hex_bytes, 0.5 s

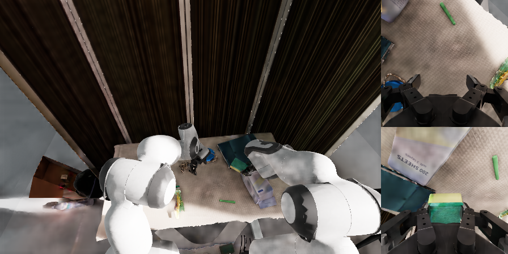R 292 976 554, -38 88 27, -60 -2 -80, 46. L 35 993 569, 23 96 -16, -65 3 -76, 85. Camera 1131, -2 74 67, 100 2 0

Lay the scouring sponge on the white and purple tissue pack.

A7B71871D8D67FF995ECB733A9088E77770FADE000
